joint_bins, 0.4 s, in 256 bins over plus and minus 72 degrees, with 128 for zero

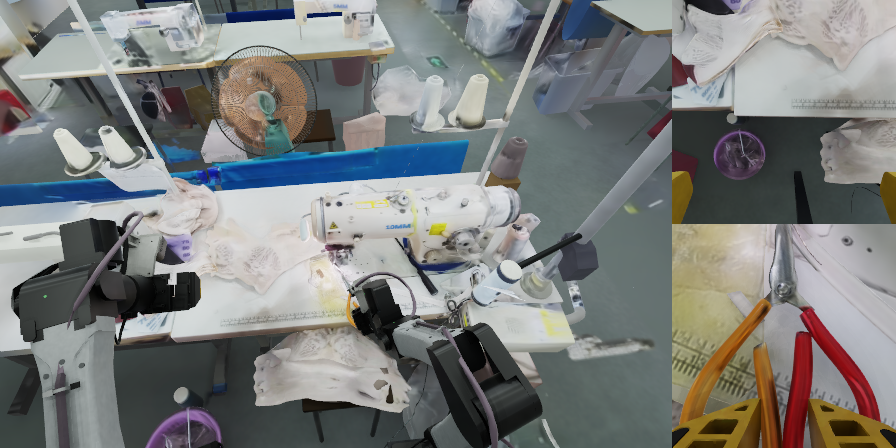R joints 19 91 33 8 1 -7, 340 -116 28, 61 19 -77, 39 -92 8, 22. L joints 14 76 99 -83 6 12, 271 282 324, 50 3 -87, 2 -100 -2, 94. Camera -52 -22 871, 64 -4 -77, -8 -100 -2

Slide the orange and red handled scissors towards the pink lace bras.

152 150 152 122 147 150 15 128 128 128 128 128 128 255
